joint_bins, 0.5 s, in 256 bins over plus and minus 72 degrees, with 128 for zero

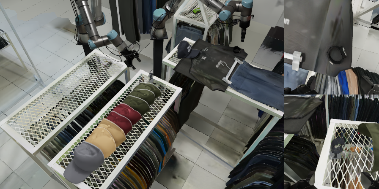R joints 110 -64 111 -171 -65 -211, 547 115 116, 33 57 -75, 86 -51 -1, 88. L joints 139 -61 80 -121 -87 -17, 363 995 165, 8 18 -98, -92 39 0, 87. Camera 1815 83 1309, -63 3 -77, 8 100 -3

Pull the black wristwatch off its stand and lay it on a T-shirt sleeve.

128 128 128 128 128 128 254 128 128 128 128 128 128 255
